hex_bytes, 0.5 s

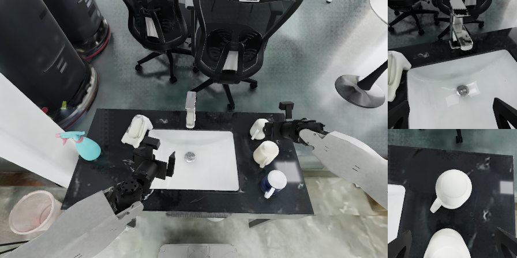R 346 653 415, -6 81 58, 100 0 9, 89. L -99 600 283, 24 49 84, 96 -1 -27, 88. Base. Head 0 58. Camera 819, 2 85 53, 100 -2 0

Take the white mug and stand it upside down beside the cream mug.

7987F88128007C57ED000800800800800800800000800800800800800
